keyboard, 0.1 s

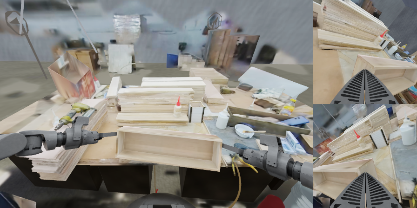R 332 497 433, -44 44 78, 85 49 20, 0. L -227 497 518, 65 47 60, 75 -50 -43, 0. Base. Camera 659, 0 51 86, 100 0 0

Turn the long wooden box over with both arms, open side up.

R> k1 L> w1 k1
